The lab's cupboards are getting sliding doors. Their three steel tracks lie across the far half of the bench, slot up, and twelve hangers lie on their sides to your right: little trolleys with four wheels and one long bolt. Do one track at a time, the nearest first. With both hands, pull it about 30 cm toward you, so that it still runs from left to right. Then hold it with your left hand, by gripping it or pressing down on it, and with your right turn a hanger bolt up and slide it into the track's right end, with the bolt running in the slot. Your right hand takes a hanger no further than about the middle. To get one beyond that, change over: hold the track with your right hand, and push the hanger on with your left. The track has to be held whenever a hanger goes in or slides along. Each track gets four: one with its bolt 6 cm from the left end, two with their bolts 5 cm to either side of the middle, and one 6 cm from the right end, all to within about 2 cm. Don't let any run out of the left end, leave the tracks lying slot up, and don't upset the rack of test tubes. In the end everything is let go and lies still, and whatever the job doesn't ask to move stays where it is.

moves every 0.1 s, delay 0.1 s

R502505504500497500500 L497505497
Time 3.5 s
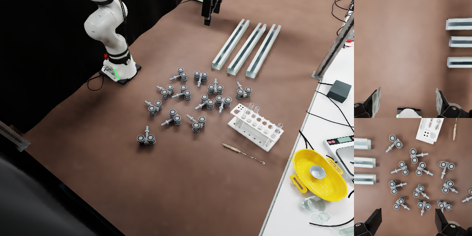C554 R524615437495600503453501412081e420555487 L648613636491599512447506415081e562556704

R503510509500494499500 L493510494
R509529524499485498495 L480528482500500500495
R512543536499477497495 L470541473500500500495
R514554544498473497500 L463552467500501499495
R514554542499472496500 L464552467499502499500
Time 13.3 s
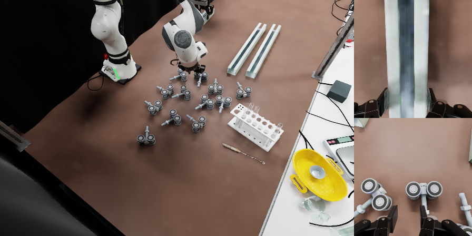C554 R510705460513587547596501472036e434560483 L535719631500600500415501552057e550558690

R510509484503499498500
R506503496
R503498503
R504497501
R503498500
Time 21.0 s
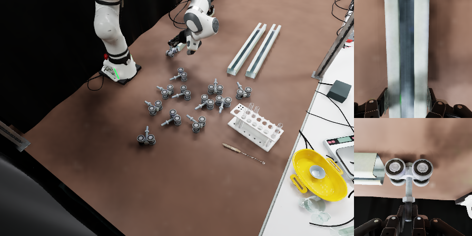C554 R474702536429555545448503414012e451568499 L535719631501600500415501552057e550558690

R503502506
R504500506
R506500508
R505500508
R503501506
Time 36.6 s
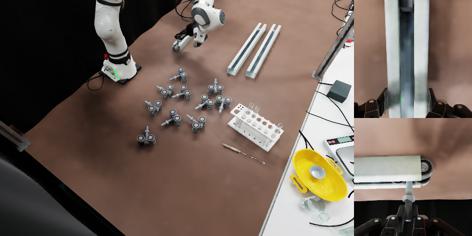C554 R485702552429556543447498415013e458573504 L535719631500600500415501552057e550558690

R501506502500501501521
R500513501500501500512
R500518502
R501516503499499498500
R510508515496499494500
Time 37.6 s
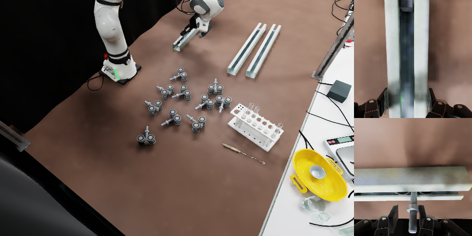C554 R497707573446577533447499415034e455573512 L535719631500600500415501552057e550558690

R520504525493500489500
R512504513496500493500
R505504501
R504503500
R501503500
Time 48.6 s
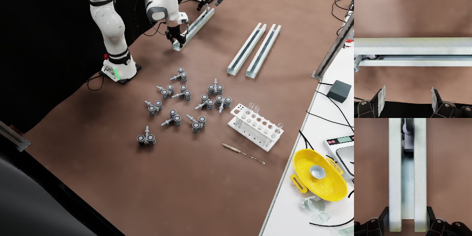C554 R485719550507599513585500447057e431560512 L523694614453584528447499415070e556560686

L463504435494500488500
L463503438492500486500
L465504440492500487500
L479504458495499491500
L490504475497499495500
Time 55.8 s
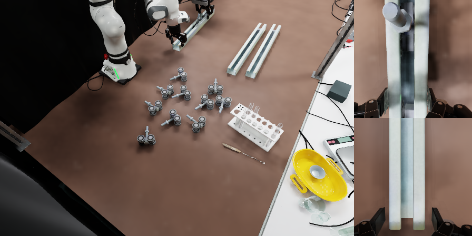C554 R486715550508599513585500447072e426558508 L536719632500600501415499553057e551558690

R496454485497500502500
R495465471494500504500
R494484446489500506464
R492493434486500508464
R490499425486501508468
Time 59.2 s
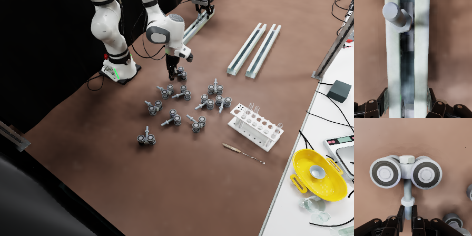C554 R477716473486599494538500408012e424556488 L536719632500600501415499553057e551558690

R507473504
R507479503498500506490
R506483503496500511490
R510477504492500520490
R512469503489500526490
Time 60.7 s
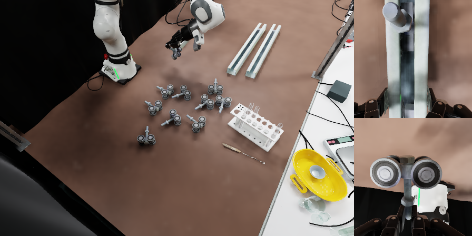C554 R469687515414548519478500402012e449567496 L536719632500600501415499553057e551558690

R485516563508527520490
R487527554508523516490
R494532531505513509490
R498528514502505503490
R504514502
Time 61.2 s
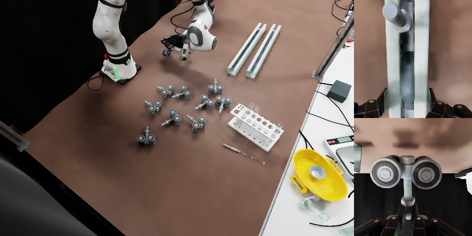C554 R463701536417524550448499414012e464578497 L536719632500600501415499553057e551558690

R503504502
R502502501500501500514
R502502501500501499512
R506504498494501490513
R509503496489500481500
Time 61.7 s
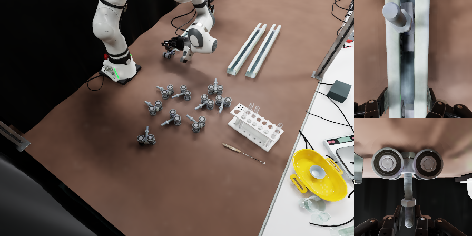C554 R465703536419529550447500415024e460576497 L536719632500600501415499553057e551558690

R512499492481499470500
R513499491477500465500
R509502493483500474500
R501502496492500487500
R502505497498500497500
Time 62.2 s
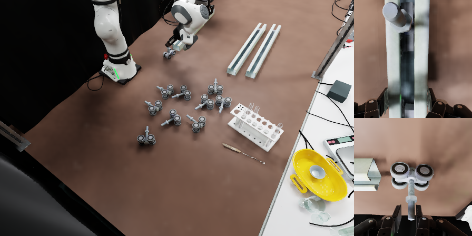C554 R470703533442574535448500415024e436560499 L536719632500600501415499553057e551558690

R503503498
hold
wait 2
R499499500500502500500
R499499500500504500500
R498500501500508500500
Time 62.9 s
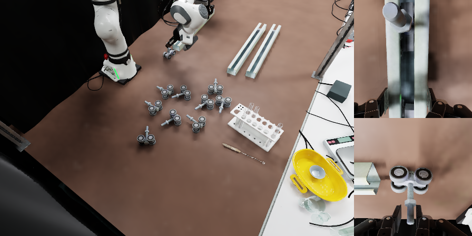C554 R471704532444574536446500416024e435559499 L536719632500600501415499553057e551558690

R497500502500511500500
R497501501501507500476
R499500500500503500476
R502500501500501500480
R501501501500500500488
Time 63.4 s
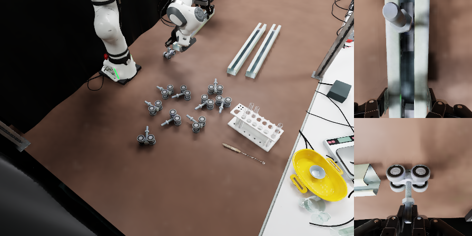C554 R470704533447574541438499422012e433558498 L536719632500600501415499553057e551558690

R501501501500500500488
R501501501500500500488
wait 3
R502500501500499500490
R504499502500498500490
R508496503500494500490
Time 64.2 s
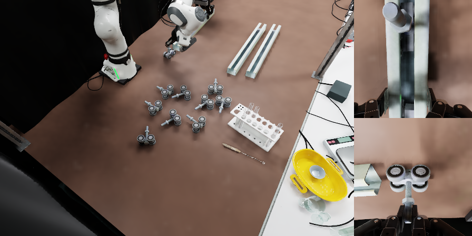C554 R471704533447574541439500421012e434559498 L536719632500600501415499553057e551558690

R510494503500490500490
R508493503500492500490
R505494501500496501490
R500496498
R499497498
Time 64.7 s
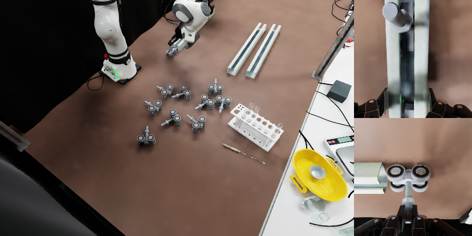C554 R474702535443574535447500415012e437560499 L536719632500600501415499553057e551558690

R499497498
R499497498
R499497498
R499497498
R500497499
R500498499
hold
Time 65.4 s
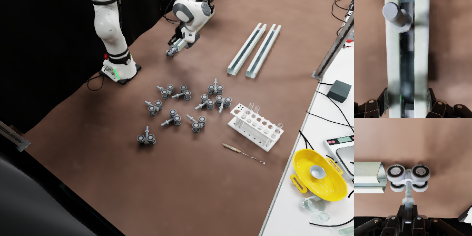C554 R474702535443574535447500415012e437560499 L536719632500600501415499553057e551558690

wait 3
R500500501
R500501502
R500503505500499499490
R501504508
R502504507
R502503505
R505502506
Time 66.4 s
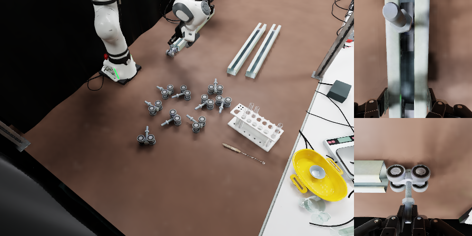C554 R474703536443575534448500414012e437560500 L536719632500600501415499553057e551558690

R507501510
R506501510
R504501507
R501501503
R501501502
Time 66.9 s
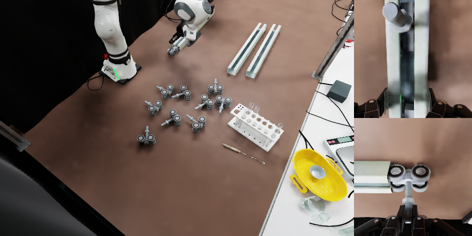C554 R476703539443575534448500414012e438561501 L536719632500600501415499553057e551558690

R501501502
R501501502
R501501502
R501501502
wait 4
R501501501
R502500503
R506500510
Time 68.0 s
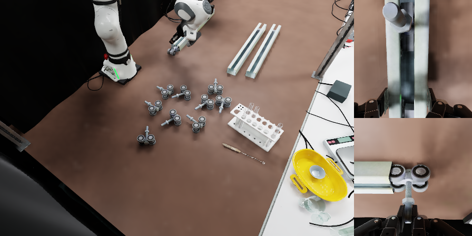C554 R476703540443575535448500415012e440561501 L536719632500600501415499553057e551558690

R510499515
R512500519
R512500518
R511499517
R510499516
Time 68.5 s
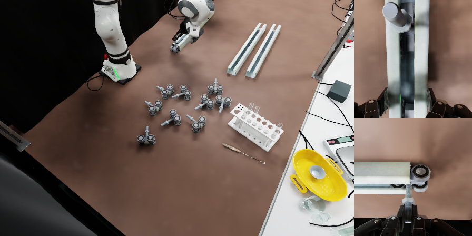C554 R482703549443575535448500415012e443563503 L536719632500600501415499553057e551558690

R507499510500500500522
R503500505500500500522
R502504502500501500522
R502509502499500500512
R503513503
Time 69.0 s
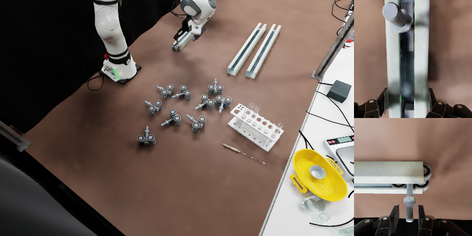C554 R484705553443575535448500415034e446565505 L536719632500600501415499553057e551558690

R504514503
R510508511499500498500
R515504520
R524501537498501496500
R528502544497501496500
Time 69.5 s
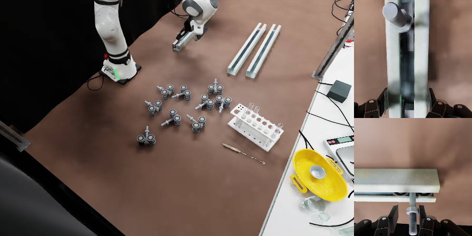C554 R490707561446577534448500415034e450569509 L536719632500600501415499553057e551558690

R531503547496500495500
R530502546496500496500
R531502544496500495500
R531503543497500495500
R526503535497500496500
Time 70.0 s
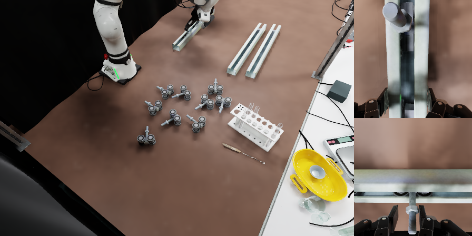C554 R505707586453583530447501415034e456576517 L536719632500600501415499553057e551558690

R520503527497500498500
R511502511
R504501502
R501501497
R500501497
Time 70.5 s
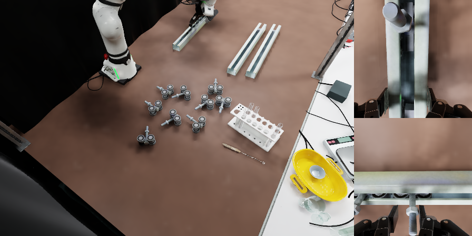C554 R510708593454584528447499415034e459580521 L536719632500600501415499553057e551558690

R500501498
R500501498
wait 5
R500491499
R499482499
R498467497
R498460496500501500500
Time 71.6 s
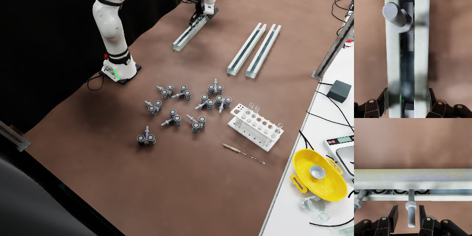C554 R510701593455585528447500415034e456577519 L536719632500600501415499553057e551558690

R503474478497506496500
R508492460494510492500
R511505439490514488500
R513502433489517486500
R514498429487518486500
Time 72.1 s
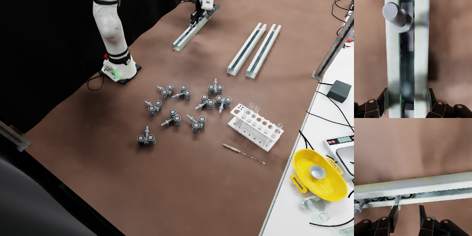C554 R516694570475594524431500428034e445566512 L536719632500600501415499553057e551558690

R513500428486518488500
R515502429485517489500
R516501429484517490500
R515500428483518491500
R515500428483518492500
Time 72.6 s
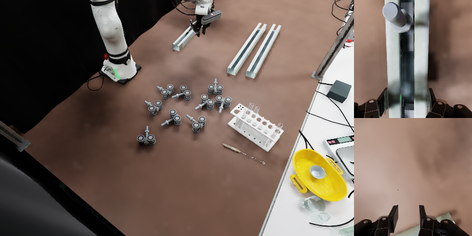C554 R524694532499600501411499454034e435559503 L536719632500600501415499553057e551558690

R515500428483517493500
R516500428482517494500
R517500428481518495500
R517501428480518496500
R518510428480518498500
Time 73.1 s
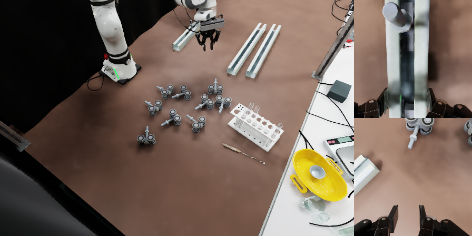C554 R532694494504595469401500486034e438561500 L536719632500600501415499553057e551558690

R517517428481518499500
R516528440484515500500
R514532452487512500500
R508523476493506500500
R505512491497502500500
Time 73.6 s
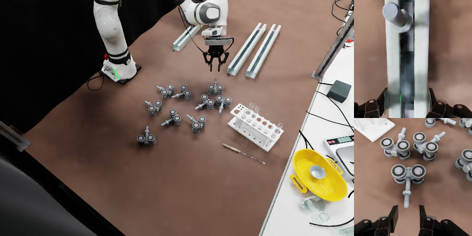C554 R538707466494584446400499509034e453569503 L536719632500600501415499553057e551558690

R502500500
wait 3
R501504498
R500510497
R500524492
R501534488
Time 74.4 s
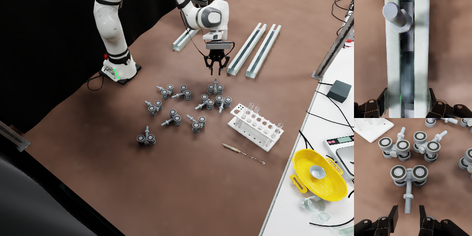C554 R538711465494584446401499510034e457573504 L536719632500600501415499553057e551558690

R501529489500499499466
R502517494500499499466
R501503499500500500470
R500500500500500500480
R500500500500500500488
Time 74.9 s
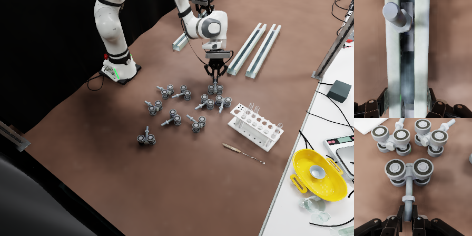C554 R538720462495584446400500509012e461576504 L536719632500600501415499553057e551558690

R500500500500500500488
R500498499500500500488
R500495498
R500485496
R499475493
R498470492
R498472492
R499480493507500500490
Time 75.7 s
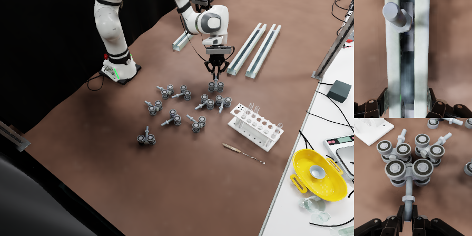C554 R538710459495584446400500509012e456572500 L536719632500600501415499553057e551558690

R499484494513500499490
R498478491524500498490
R498469491530500497490
R499461494525500497490
R499461498516499498490
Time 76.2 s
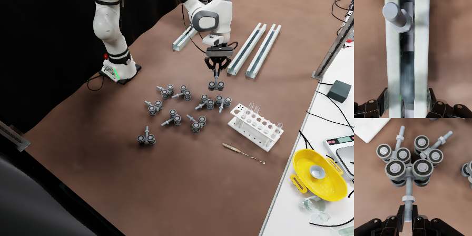C554 R537696454498598480401500510012e445564491 L536719632500600501415499553057e551558690

R492473519514492500490
R484479527517485499490
R471490535523479501490
R477496529518483501490
R475499537523480503490
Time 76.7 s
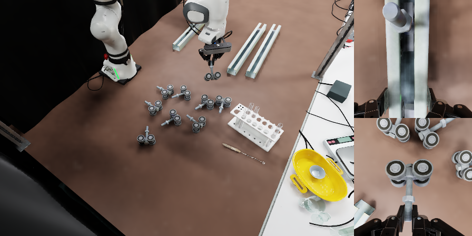C554 R527688467496599511401498485012e434559488 L536719632500600501415499553057e551558690

R484498525515485501490
R472496538523480507490
R464495546527469510490
R454495563534466520490
R461497555529466521490
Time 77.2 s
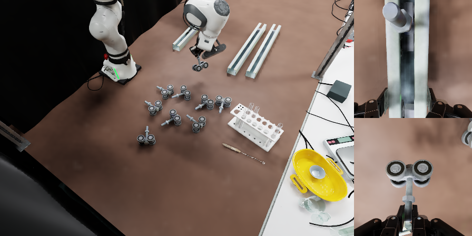C554 R509687490466583544420499440012e438561487 L536719632500600501415499553057e551558690

R459497555523470522490
R459496555517475520490
R458496554509486510490
R457497556503495504490
R457507554
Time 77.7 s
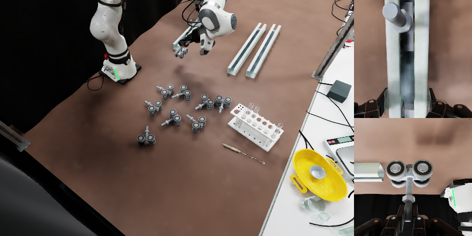C554 R486688519429556543448499415012e451568491 L536719632500600501415499553057e551558690

R456515553
R474530537
R485533520
R499523505
R501512502
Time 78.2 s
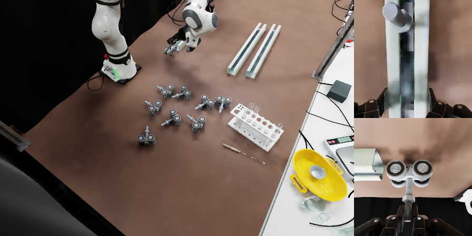C554 R472700534429556543448499415012e448565496 L536719632500600501415499553057e551558690

R502500502
R502498502
R500498501
R500498501
R500498501
R501498501
R500498501
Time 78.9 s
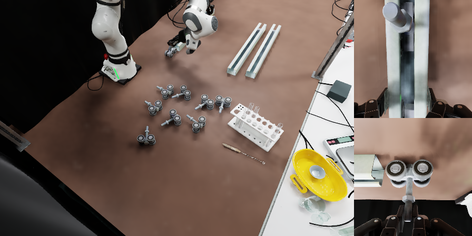C554 R473701535429556543448499415012e450567496 L536719632500600501415499553057e551558690

hold
hold
hold
hold
R501501501499501499490
R502501503
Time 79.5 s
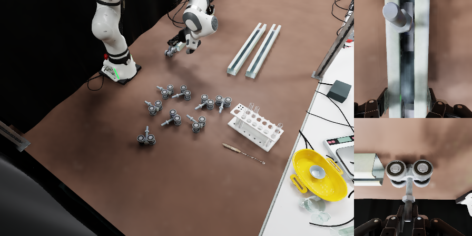C554 R473701535430556543447500415012e450567496 L536719632500600501415499553057e551558690

R504503506498501499490
R506504508497500499490
R506504507497500499490
R504503505
R504502505
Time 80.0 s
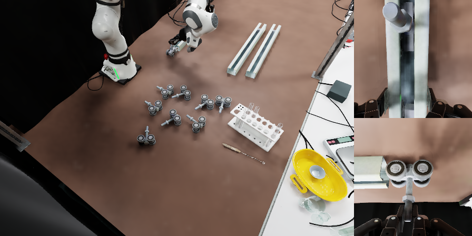C554 R475701538431559542447498415012e450567497 L536719632500600501415499553057e551558690

R507502508
R506501508
R504501506
R502501502
R502501501
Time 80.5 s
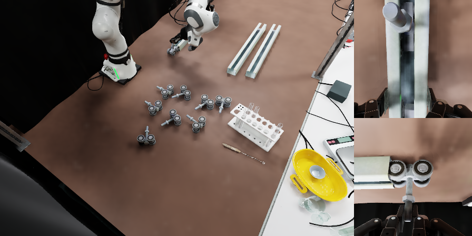C554 R477702540431559542446498416012e451567497 L536719632500600501415499553057e551558690

hold
hold
hold
hold
hold
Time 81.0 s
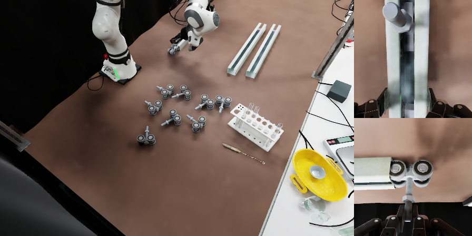C554 R477702541431559542446497416012e452568498 L536719632500600501415499553057e551558690

R501501501
R502501503
R506500510
R510500515
R512499519
R512500518
R512500518
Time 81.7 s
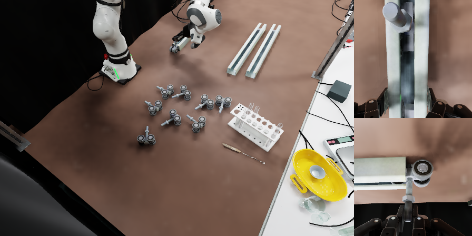C554 R481702548431559542447497415012e454570500 L536719632500600501415499553057e551558690

R512500519
R512500519
R512500519
R511499517
R510499516
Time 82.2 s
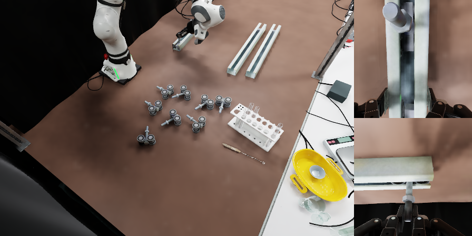C554 R487702557431559542447497415012e458573502 L536719632500600501415499553057e551558690

R507500510500501500522
R504500505500501500522
R501500501500501500521
R500501500500500499512
hold
